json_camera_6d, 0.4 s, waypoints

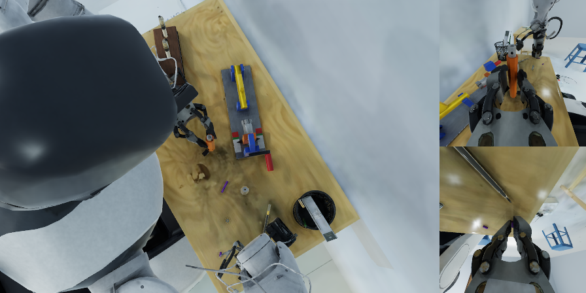R 63 295 1317, -11 25 96, 65 75 -12, 4. L -26 -15 1257, 71 69 -11, -70 71 -11, 18. Camera 1359, 0 -16 -99
{"right": {"position": [0.063, 0.295, 1.317], "rotation": [0.749, -0.617, 0.242, 0.654, 0.747, -0.117], "gripper": 0.004}, "left": {"position": [-0.026, -0.015, 1.257], "rotation": [-0.004, -0.154, -0.988, -0.701, 0.705, -0.107], "gripper": 0.018}}

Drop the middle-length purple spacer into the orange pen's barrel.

{"right": {"position": [0.062, 0.260, 1.279], "rotation": [0.695, -0.718, 0.040, 0.719, 0.692, -0.071], "gripper": 0.000}, "left": {"position": [-0.026, -0.015, 1.257], "rotation": [-0.004, -0.153, -0.988, -0.701, 0.705, -0.107], "gripper": 0.000}}
